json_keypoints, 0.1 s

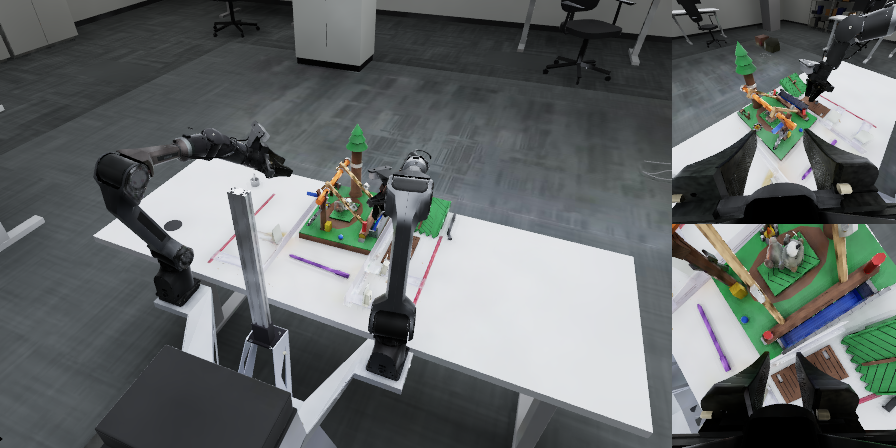R 419 -132 118, 1 36 -93, 84 -51 -19, 33. L 322 132 278, 63 -58 -52, -68 -73 0, 59. Camera -614 -423 926, 72 31 -62, 38 -92 -1
{"right": {"points": [418.0, -174.6, 230.1, 397.0, -118.2, 122.9, 441.4, -145.3, 113.1]}, "left": {"points": [246.4, 201.3, 340.9, 294.8, 102.8, 278.2, 348.8, 161.1, 278.5]}}

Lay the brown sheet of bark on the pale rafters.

{"right": {"points": [408.2, -197.1, 228.8, 401.1, -148.9, 115.6, 433.0, -194.2, 108.2]}, "left": {"points": [246.5, 201.3, 340.9, 294.7, 102.6, 278.2, 348.9, 161.2, 278.5]}}
